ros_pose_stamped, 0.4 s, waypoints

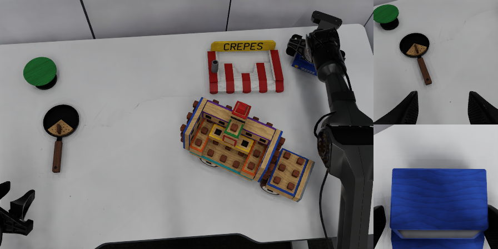R 606 -393 39, 44 -25 -87, -48 -88 1, 90. L 224 296 207, 70 -27 -66, -37 -93 0, 46. Camera 24 -13 940, 40 -2 -92, -6 -100 0
right_pose: {position: {x: 0.6059, y: -0.3926, z: 0.0392}, orientation: {x: 0.935, y: -0.240, z: 0.251, w: 0.068}}
right_gripper: {position: 0.0896}
left_pose: {position: {x: 0.2243, y: 0.2959, z: 0.2067}, orientation: {x: 0.896, y: -0.171, z: 0.404, w: 0.075}}
left_gripper: {position: 0.0457}

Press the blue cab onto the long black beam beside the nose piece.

right_pose: {position: {x: 0.6065, y: -0.3961, z: 0.0409}, orientation: {x: 0.934, y: -0.245, z: 0.250, w: 0.066}}
right_gripper: {position: 0.0496}
left_pose: {position: {x: 0.2249, y: 0.2978, z: 0.2049}, orientation: {x: 0.897, y: -0.170, z: 0.401, w: 0.077}}
left_gripper: {position: 0.0461}
